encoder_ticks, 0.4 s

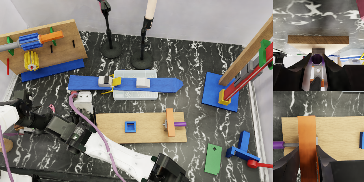R joints 68 130 116 -51 38 53, 263 152 113, 69 9 -72, 13 -99 -1, 26. L joints 16 94 48 -49 28 -80, 247 257 49, 5 -49 -87, 99 12 -1, 17. Camera 57 -41 893, 41 3 -91, 10 -100 1
2826,3525,3365,1472,2475,2651,26,2231,3118,2591,1488,2371,1141,17

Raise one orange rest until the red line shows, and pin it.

2827,3521,3372,1464,2478,2652,0,2217,3112,2586,1498,2377,1123,0
